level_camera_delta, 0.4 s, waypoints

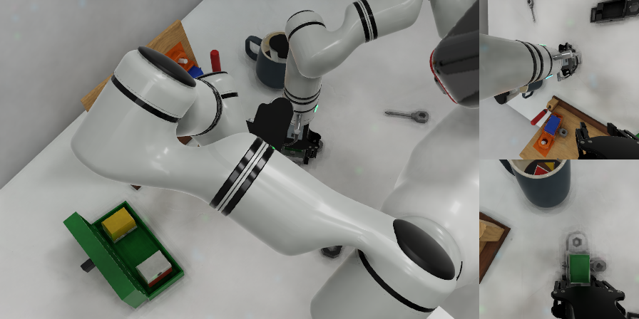R 98 1065 618, 0 100 0, 98 0 -20, 46. L -52 919 567, -13 87 47, -33 41 -85, 45. Camera 1079, 0 87 50, 100 0 0

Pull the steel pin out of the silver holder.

R500489501500500500484 L525515476502484470501
